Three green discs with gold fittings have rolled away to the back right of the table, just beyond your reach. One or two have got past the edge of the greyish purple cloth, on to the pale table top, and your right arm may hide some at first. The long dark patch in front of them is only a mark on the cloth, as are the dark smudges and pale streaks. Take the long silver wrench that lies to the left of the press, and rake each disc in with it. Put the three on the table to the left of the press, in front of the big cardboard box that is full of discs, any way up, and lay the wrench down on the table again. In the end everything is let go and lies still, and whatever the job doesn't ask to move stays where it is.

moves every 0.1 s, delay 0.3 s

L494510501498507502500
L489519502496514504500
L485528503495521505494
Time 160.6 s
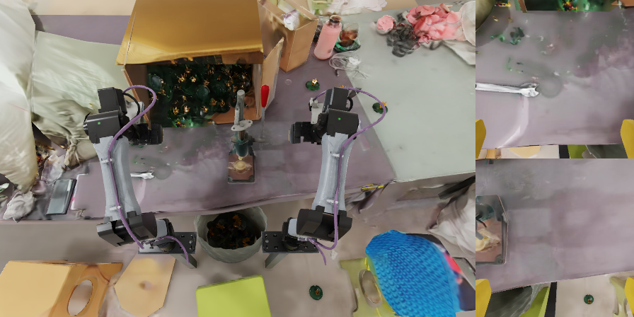C560 R563676367498589546600501502093 L424673365497588547600500506093

L485531506495527505494
L487530507495530505494
L488529508496532505500
L489528507496533505495
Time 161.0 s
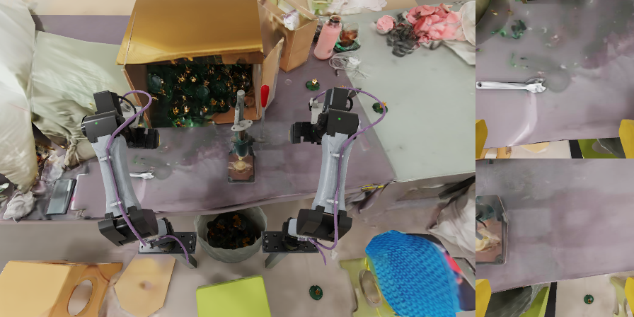C560 R563676367498589546600501502093 L418681364499591541600504495088

L488528506496533505500
L488528506496533505500
L488529505496532505500
L489530504495532504494
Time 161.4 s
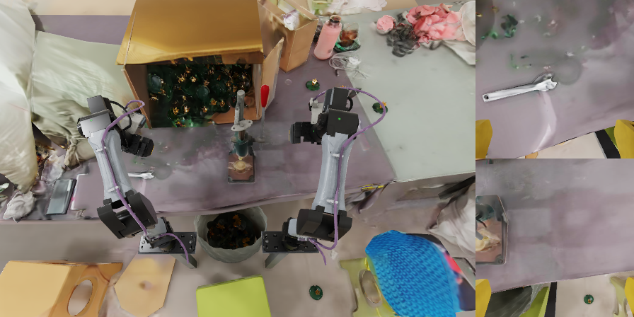C560 R563676367498589546600501502093 L412691365504594533593508464082

L488530503495532504494
L488530502494531504495
L487530501494531505500
L486531500493531505495
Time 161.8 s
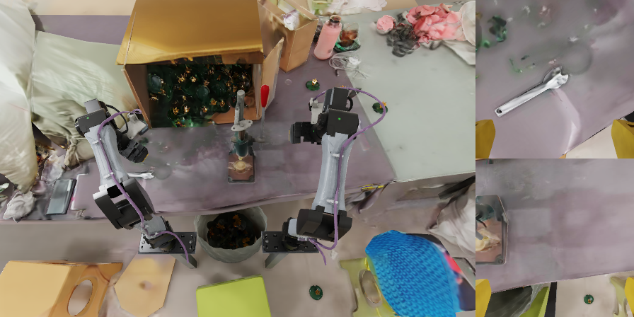C560 R563676367498589546600501502093 L407700367508597525579509439076

L484532499492530506500
L483533498492530506495
L483534497491530506500
L484532496492528505495
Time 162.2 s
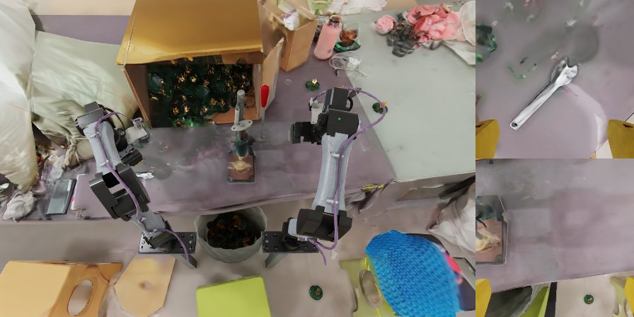C560 R563676367498589546600501502093 L402709368508598517558509419071

L485529495492525505500
L487525494493521504500
L492518494494515502500
L494516494494513501500
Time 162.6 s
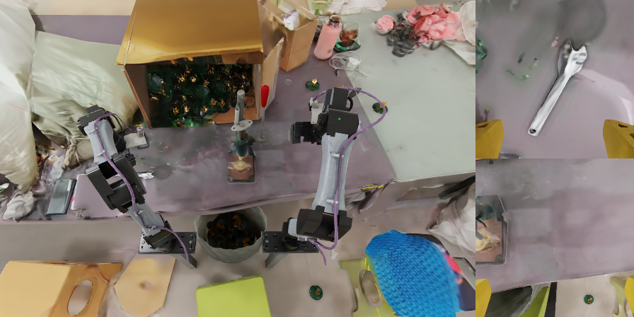C560 R563676367498589546600501502093 L397717369506599511538508408066

L495515493494511501500
L496515492493510500500
L496515492493509500500
L497515491493508500500
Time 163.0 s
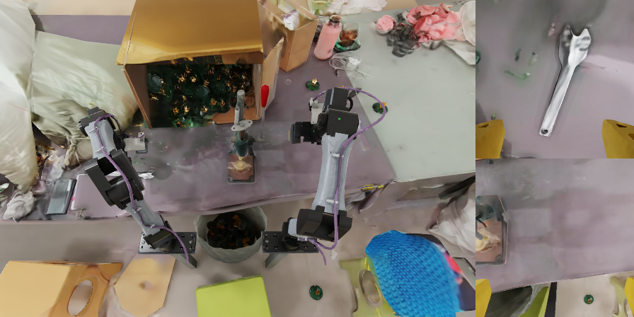C560 R563676367498589546600501502093 L394721370503600508525507403066

L497514492494508500500
L497514491494508499500
L499512491494506499500
L500511490494504498500
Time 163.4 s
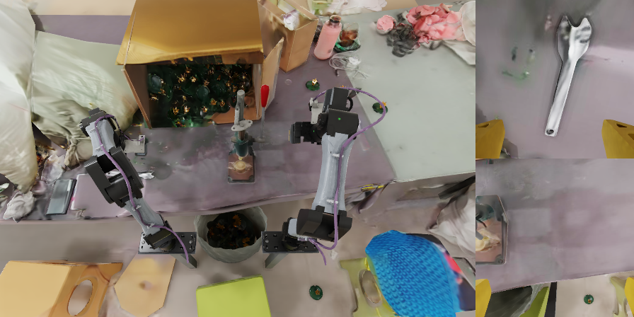C560 R563676367498589546600501502093 L392723370501600506516506402066

L502508490494502498500
L503508490494502497500
L503508490494501497500
L503507490494501497500
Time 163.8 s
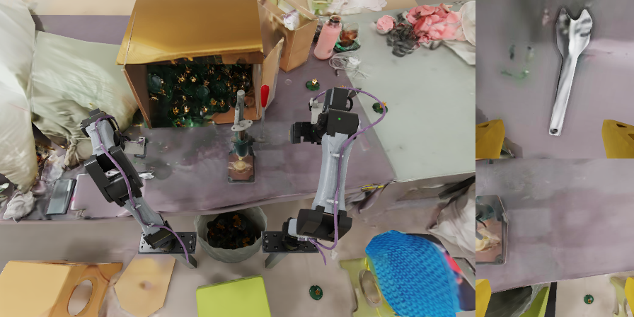C560 R563676367498589546600501502093 L391724370500600506513506401066

L503506491495501497500
L503503491496501498500
L504501492496500498500
L504501493497500498500
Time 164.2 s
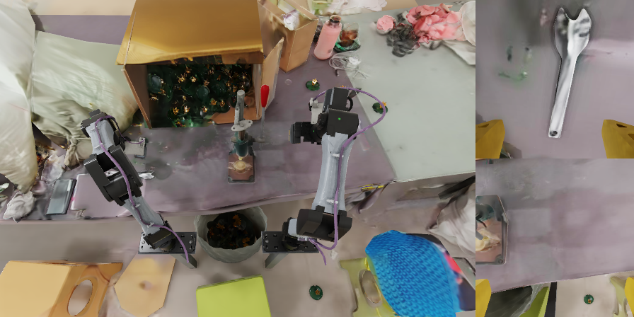C560 R563676367498589546600501502093 L391726370501600504513504401066

L503500495
L502500497
L501500498
hold
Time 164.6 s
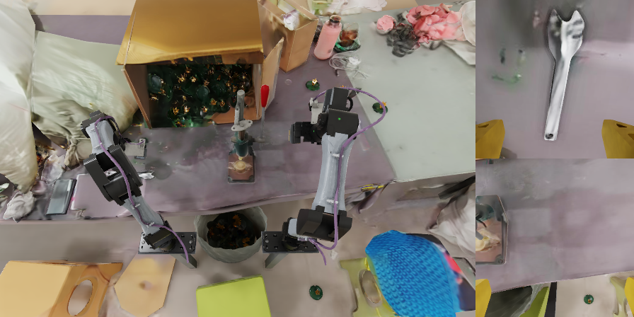C560 R563676367498589546600501502093 L392726369502600502512501401066

hold
hold
hold
L498512500500502504495
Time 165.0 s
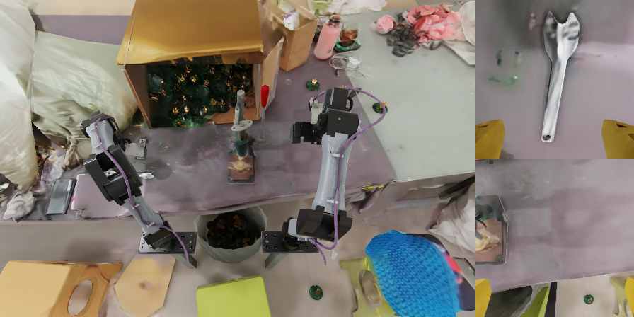C560 R563676367498589546600501502093 L392726368503600501512500401066

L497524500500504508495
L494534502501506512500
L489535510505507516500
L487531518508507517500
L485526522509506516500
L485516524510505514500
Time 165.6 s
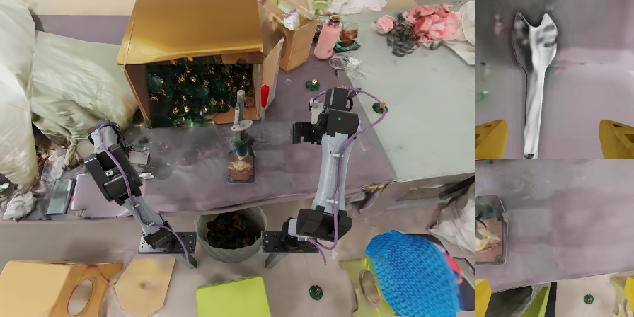C560 R563676367498589546600501502093 L394737362500600492509492401061

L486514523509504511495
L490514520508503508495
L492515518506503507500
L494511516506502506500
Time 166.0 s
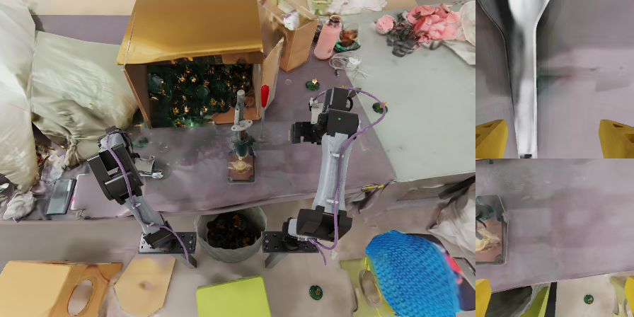C560 R563676367498589546600501502093 L392745363490599495506495400059

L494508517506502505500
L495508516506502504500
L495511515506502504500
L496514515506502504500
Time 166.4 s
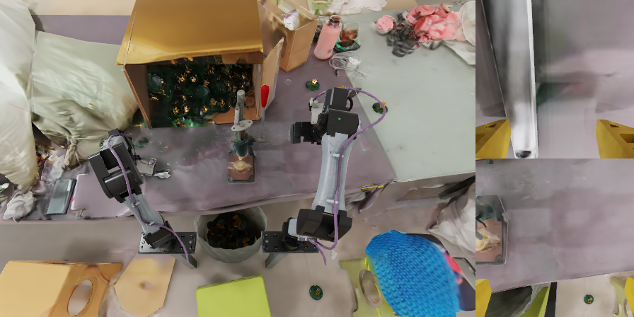C560 R563676367498589546600501502093 L391749363487599495505495400057

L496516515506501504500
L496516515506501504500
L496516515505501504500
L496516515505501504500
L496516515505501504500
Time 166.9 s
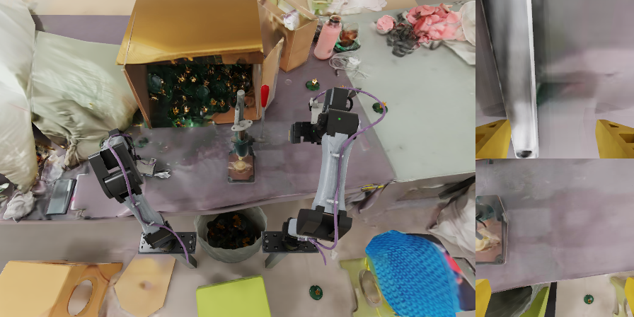C560 R563676367498589546600501502093 L391749363487599495504496400056

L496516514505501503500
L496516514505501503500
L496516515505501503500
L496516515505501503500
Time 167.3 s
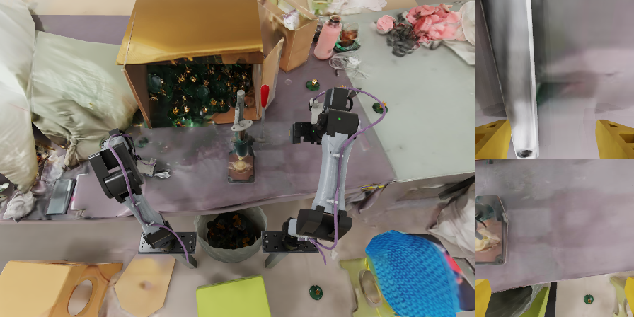C560 R563676367498589546600501502093 L391749363487599495504495400056

L496516514505501503500
L496516514505501503500
L496516514505501503500
L496516514505501503500
L496516514505501503500
L500500500500500500500
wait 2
L501501502
L503490503
L505479504501501499500
L516478509502502497506
L525478515504502494506
L534482523507503493511
L537485526509502492508
L529486524509500493500
L521493520509499494500
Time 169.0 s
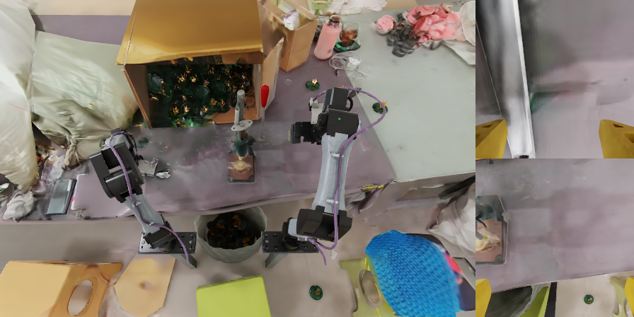C560 R563676367498589546600501502093 L397748363491599491500491400065

L516498517509498496500
L513500516508498497500
L511504515508498498500
L507505516508498499500
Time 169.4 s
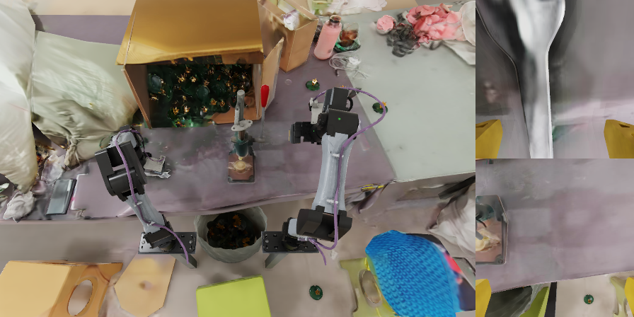C560 R563676367498589546600501502093 L404748365497600494498494400069

L505506516508498499500
L504504516508499500500
L504505516507499500500
L504507515507499499500
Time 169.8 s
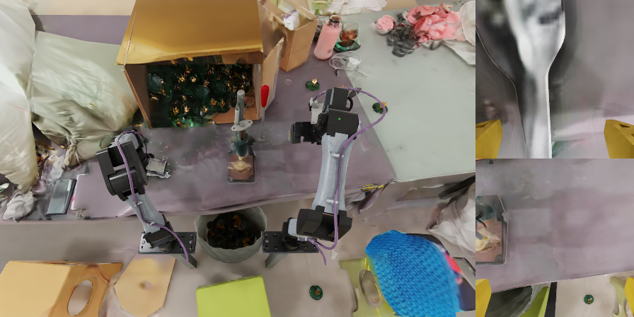C560 R563676367498589546600501502093 L405750365498600494498494400069

L504509514506499499500
L504510513506499499500
L504510513506499499500
L504510513506499499500
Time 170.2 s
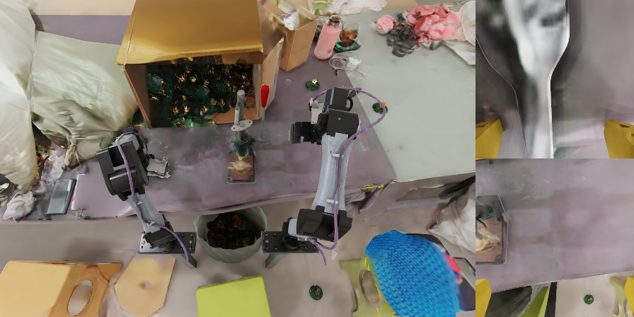C560 R563676367498589546600501502093 L405751366498600495498495400069

L504510513506499499500
L504510513506499499500
L504510512506499499500
L504510512506499499500
L504510512506499499500
L504510512506499499500
L504510512505499499500
L504510512505499499500
L504510512505499499500
L504510513506499499500
L504510513506499499500
L504510513506499499460
L504510512505499499460
L504509508503499499460
L504508504501499499465
L504508504501499499465
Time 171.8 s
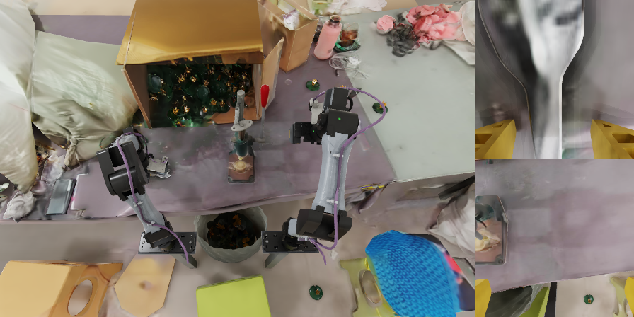C560 R563676367498589546600501502093 L405751368498600500498500400036

L504508504501499499465
L504508504
L504508504
L504508504
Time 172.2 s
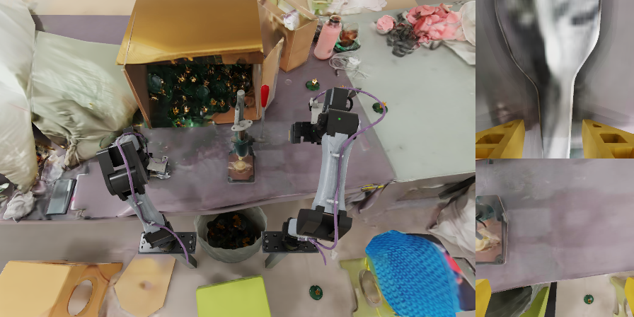C560 R563676367498589546600501502093 L405751368498600500498500400036

L504508504
L504508504
L504508504
L504508504
L504508504
L504508504
L504508504
L504508504
L504508504
L504508504
L505495504
L505482503501497500490
L511470501500491500490
L517460499499485501490
L521457500500479503490
L520457503502475505490
L519460503503472507490
L518465502503470507490
L518466501503469508490
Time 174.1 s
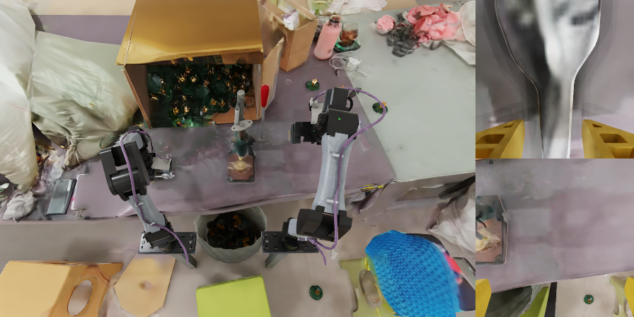C560 R563676367498589546600501502093 L413747365500600492512492401036

L517467501503468508490
L517467501503468508490
L517467501503468508490
L517466502503468508490
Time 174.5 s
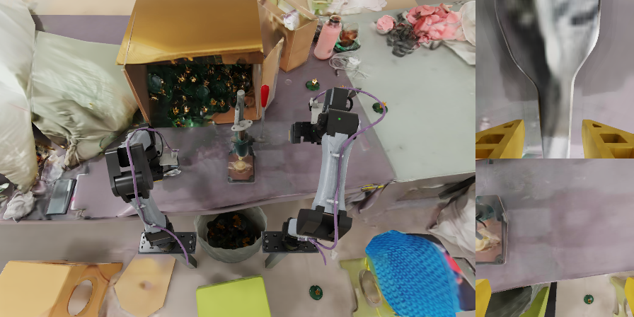C560 R563676367498589546600501502093 L420744363497599487537489408036

L518466502503468507490
L518466501503468507490
L519467499502468506490
L520468498501468506490
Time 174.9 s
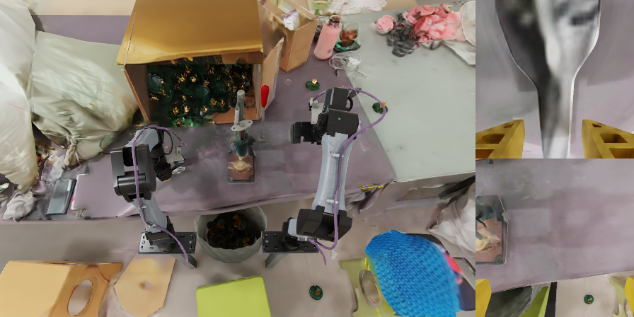C560 R563676367498589546600501502093 L426742361495598481562488422036

L522468497501468505490
L523469497500468504490
L525470496499468503490
R489503495503495501500 L526471495498468502490
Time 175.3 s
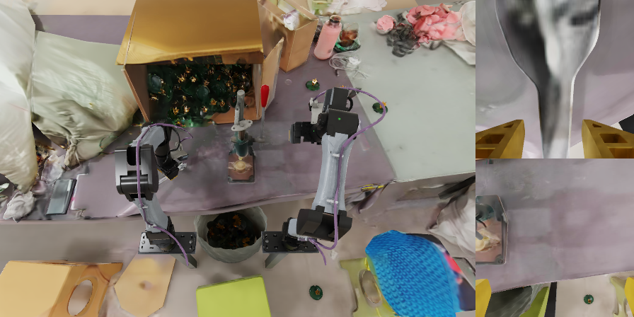C560 R563676367498589546600501502093 L431738360494597476582491443036

R478506491506490501500 L526473494497469502490
R467507486509486502500 L527474492496469501490
R460501486513482502500 L527475492495469500490
R458498488516480503500 L528476491494468500490
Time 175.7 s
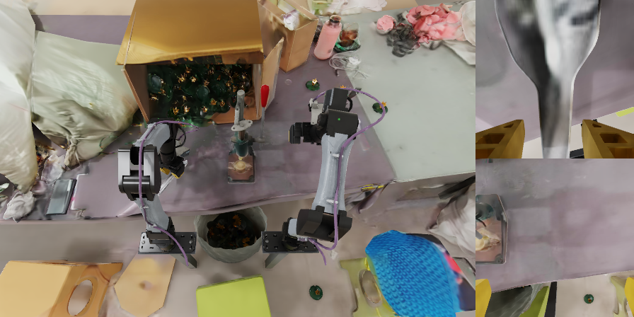C560 R561679366497589545600502503093 L438734359497596472594493468036

R458500490515480504500 L529476491493469499490
R458501491515480505494 L529477491493469499490
R457501492515479506494 L530477491492469498490
R457500491515479506494 L530477491491469498490
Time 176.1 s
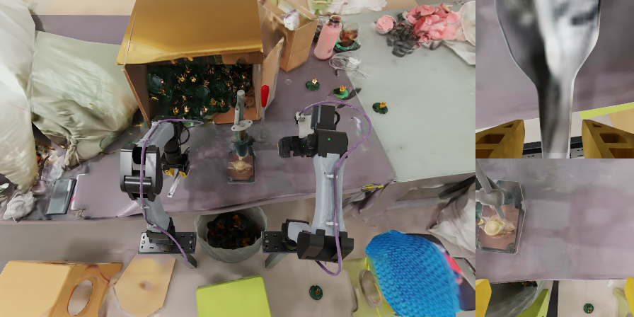C560 R550682359488585551598502520093 L445731357504594468600494495036

R456499491515479506500 L531477491491469497490
R456499491515479506494 L531477490491469496490
R457499490515480507495 L531476490491469496490
R457499490514481508493 L532476490490469495490
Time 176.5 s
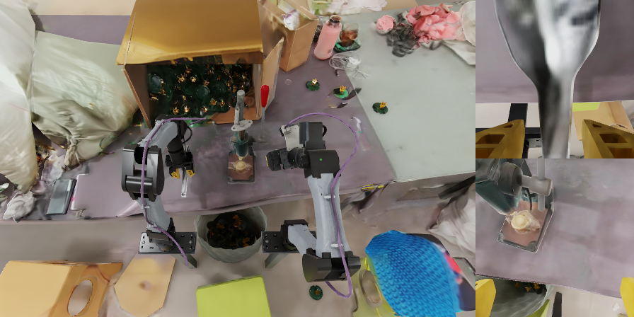C560 R537686353472578556591503542084 L453729355515592463596494526036

R457498490514482509495 L532475488490470495490
R457497490513482510491 L532474487490470494490
R458497490513483510493 L532473486490470493490
R458496490513483511490 L532472486491469492490
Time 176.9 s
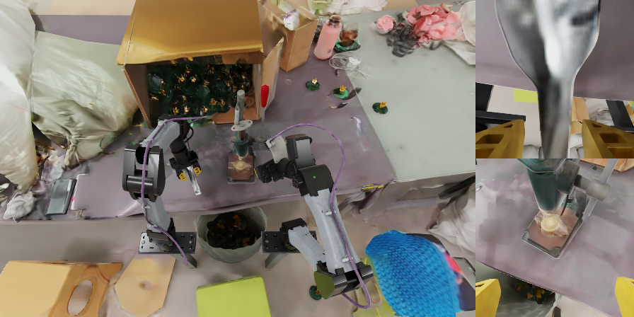C560 R526689348459572556581501558077 L459728354526589462587496549036

R458495490512484511493 L533471488492469492490
R471492496510490509500 L527473494496477493490
R474490498510492509491 L526475498498480492490
R476491498509493509491 L524477500499481492490
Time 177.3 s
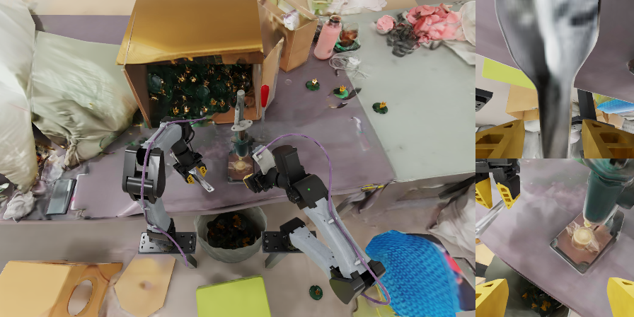C560 R513693342443565550567501574064 L466726350538583460571502570036

R475493495509491509500 L524478499500482492490
R481491498508494508500 L521477500501486492490
R483490499507496508491 L517478502503490492490
R484489499507496507491 L514480503504493492490
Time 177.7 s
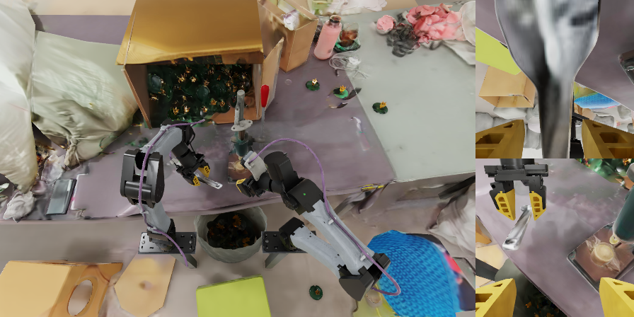C560 R505694339435560546558500582056 L470724348546580462557506582036

R485491499506496507500 L512481503504495493490
R487491500506496507500 L511481502505496493490
R488491500505497507500 L511480503505497493490
R487491498505496507500 L509483502505498494490
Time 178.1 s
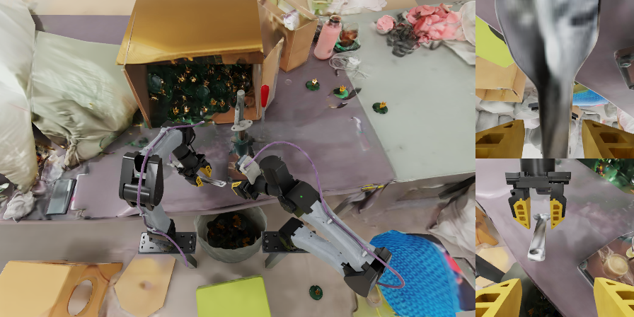C560 R502694337431557544553499585048 L471724348548580464553507585036

R487491498505496506500 L507488502503499496490
R489491499505497506500 L504494502
R492491500504498505500 L502497503
R494491501504499505500 L501498503
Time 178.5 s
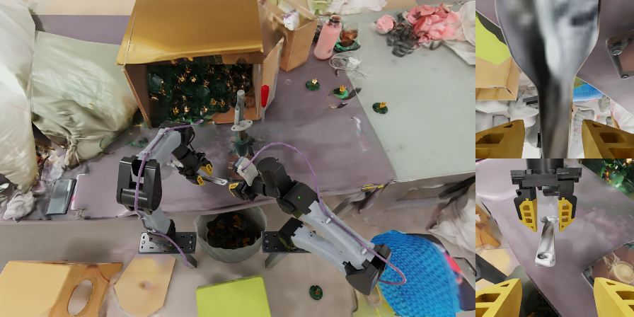C560 R499695337428555543550499586048 L474719348553579468551501586036

R496491502503500505500 L500498503
R496492502503500504500 L500499503
R496492501503500504500 L500499502
R496492501503500504500
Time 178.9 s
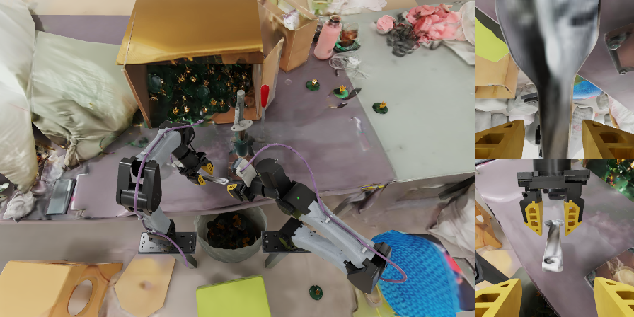C560 R498695336427554542549498587048 L474719348554578468550500586036

R497493501503500504500
R498494501502500503500
R499496501
R499498500
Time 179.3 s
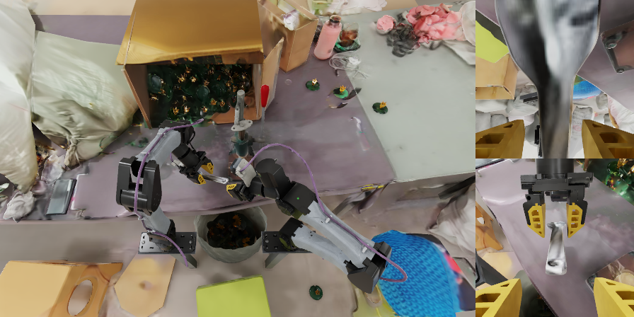C560 R497694336425551543549498587048 L474719349554578469550500586036

hold
hold
hold
R498508502502500502500
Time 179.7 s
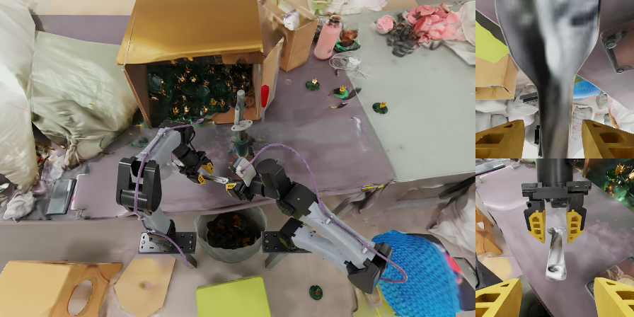C560 R497693337425549543549498587048 L474719349554578469550499586036

R494515503504501505500
R490521505505501507500
R488516508506501508500
R487508511507502509500
R489500510506502508500
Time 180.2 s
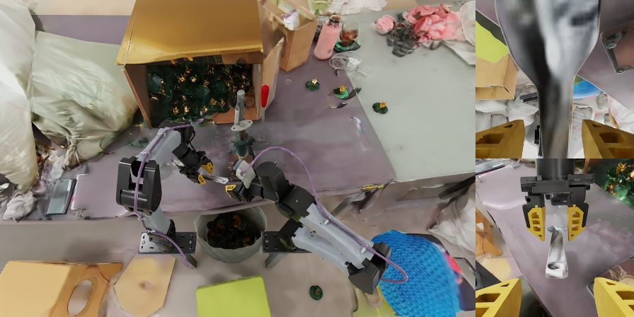C560 R496699336424548544549498587048 L474719349554578469550499586036

R489497509505501506492
R490497509504501505492
R491502508502501503500
R492505507
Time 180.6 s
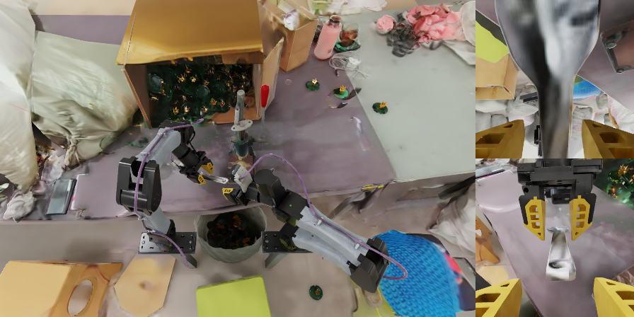C560 R493702338421540547550497587042 L474719349554578469550499586036

R492504506
R493504506
R494504505
R496503504
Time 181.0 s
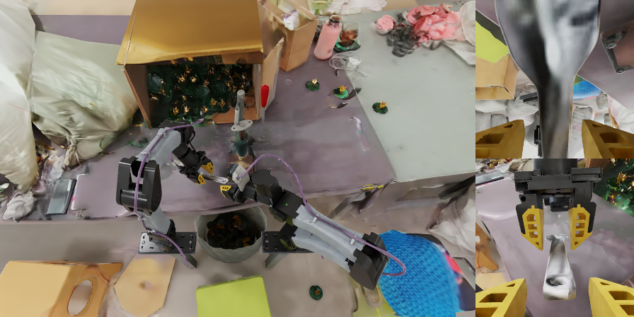C560 R490704340420538547550497587040 L474719349554578469550499586036

R497501503
R499501502
R499501501
R499502501
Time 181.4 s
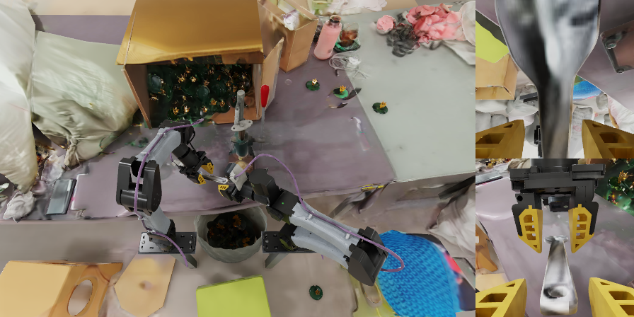C560 R489705341421538547550497586040 L474719349554578469550500586036

R500503501
R500503501
R500502501
hold
